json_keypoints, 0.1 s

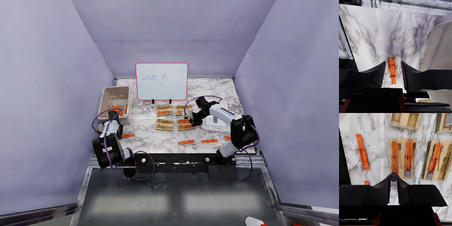R 243 -134 65, -8 53 -85, 99 11 -2, 19. L 179 410 24, 1 42 -91, 100 7 4, 51. Camera -169 40 957, 49 0 -87, -1 -100 0
{"right": {"points": [252.3, -197.4, 166.3, 223.8, -136.1, 65.3, 262.4, -132.0, 64.4]}, "left": {"points": [177.7, 360.2, 132.9, 214.0, 412.4, 25.2, 143.5, 407.7, 22.4]}}

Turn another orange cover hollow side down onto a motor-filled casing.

{"right": {"points": [253.2, -192.3, 154.6, 235.3, -127.2, 54.9, 255.2, -125.1, 54.7]}, "left": {"points": [177.6, 360.2, 132.8, 214.4, 412.5, 25.1, 142.8, 407.7, 22.2]}}
